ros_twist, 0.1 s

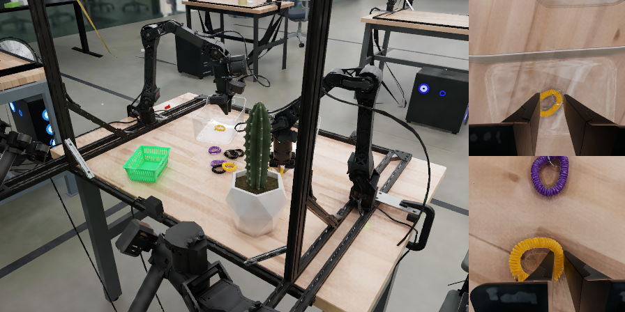R 18 -180 17, 37 18 -91, 44 -90 0, 9. L 170 171 94, 5 -16 -99, -95 -31 0, 23. Camera -941 -711 695, 69 53 -50, 61 -80 0

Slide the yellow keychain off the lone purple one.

right_twist: {linear: {x: 0.000, y: 0.000, z: 0.000}, angular: {x: 0.05, y: -0.04, z: -0.04}}
right_gripper: {position: 0.006}
left_twist: {linear: {x: 0.000, y: 0.000, z: 0.000}, angular: {x: 0.00, y: 0.00, z: 0.00}}
left_gripper: {position: 0.024}
